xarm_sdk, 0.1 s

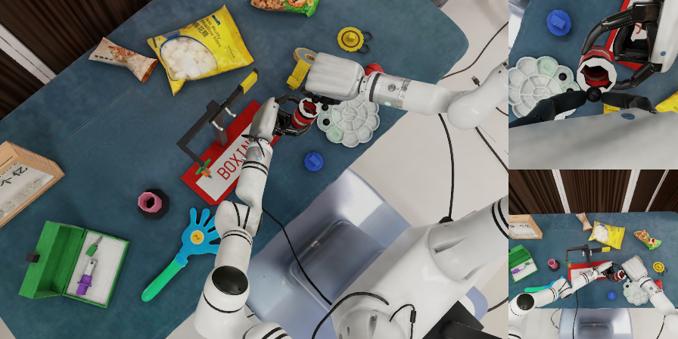R 395 -176 178, 6 16 -99, 88 46 13, 16, tips 2 103 114, -13 119 145, -18 69 92, -34 75 80, -51 77 69. L 393 -147 119, -52 -83 -20, 86 -50 -13, 50, tips 0 92 125, 16 136 147, 20 69 88, 37 74 78, 53 77 69. Camera 256 158 1052, 13 -14 -98, -69 -73 1
right.set_servo_cartesian([395.3, -175.6, 178.1, 172.7, -6.5, 118.8])
right.set_gripper_position(129)
right.move_thumb(2.3, 102.5, 114.2)
right.move_index(-12.6, 119.0, 145.3)
right.move_middle(-17.9, 69.4, 92.4)
right.move_ring(-34.3, 74.7, 80.4)
right.move_little(-50.5, 76.9, 69.1)
left.set_servo_cartesian([393.2, -147.5, 118.7, -147.2, 76.6, 91.7])
left.set_gripper_position(408)
left.move_thumb(-0.1, 91.9, 125.4)
left.move_index(16.3, 135.8, 147.2)
left.move_middle(20.5, 68.7, 87.6)
left.move_ring(37.1, 74.0, 77.9)
left.move_little(53.1, 77.5, 69.2)

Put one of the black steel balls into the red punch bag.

right.set_servo_cartesian([394.4, -163.0, 178.3, 172.1, -7.4, 119.3])
right.set_gripper_position(0)
right.move_thumb(2.2, 102.5, 114.4)
left.set_servo_cartesian([393.1, -147.7, 119.0, -147.2, 76.6, 91.6])
left.set_gripper_position(0)
left.move_thumb(0.0, 91.3, 126.0)
